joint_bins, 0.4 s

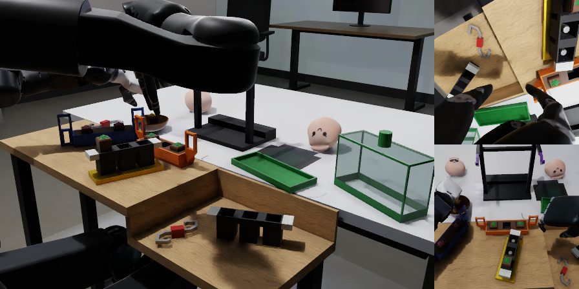R joints -68 -50 60 -34 -19 19 49, 376 -106 176, 13 -8 -99, 40 92 -2, 40, tips -4 92 169, -5 149 186, -15 93 120, -33 96 122, -55 97 119. L joints -49 29 -34 18 83 -5 -43, 606 249 77, 26 54 -80, 89 -45 -2, 35, tips -1 109 159, -1 166 168, 8 104 106, 27 105 107, 46 109 110. Camera -155 -801 418, 67 66 -34, 70 -72 -1

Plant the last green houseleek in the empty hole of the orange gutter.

130 169 134 122 95 150 156 132 128 128 128 128 128 128 128 128 128 128 128 128 128 128 128 133 158 134 116 101 91 159 115 128 128 128 128 128 128 128 128 128 128 128 128 128 128 128
